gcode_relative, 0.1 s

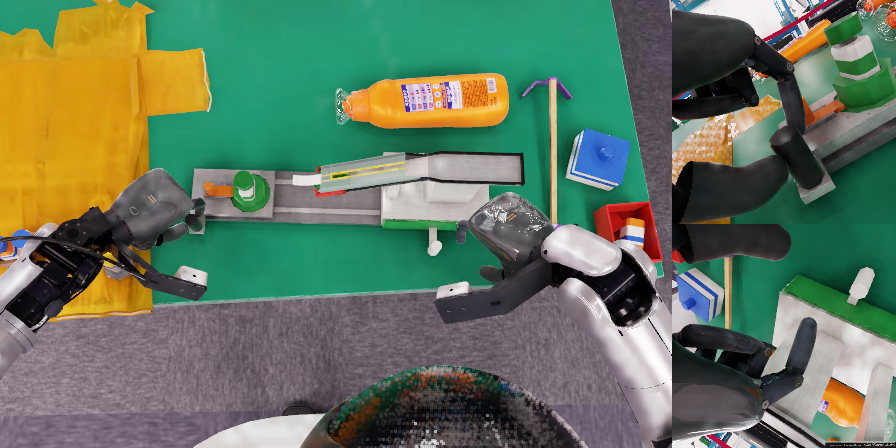R 313 -193 133, -1 16 -99, 84 54 8, 45, tips 26 117 127, 35 132 154, 23 95 76, -2 102 77, -25 106 74. L 387 243 49, 19 -18 -97, -69 67 -26, 18, tips 43 -131 97, 47 -127 145, 20 -97 66, 0 -104 68, -17 -108 66. Camera 145 9 985, 24 0 -97, -1 -100 0

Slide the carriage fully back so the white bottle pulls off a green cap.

T1 G91 G1 X0.0 Y0.0 Z0.0 A0.0 B0.0 C0.0 S49.9
T2 G91 G1 X-0.4 Y0.6 Z1.2 A0.0 B0.0 C0.0 S31.1
T2 M100 (thumb) 1.1 2.1 5.6
T2 M100 (index) 0.2 -1.1 0.5
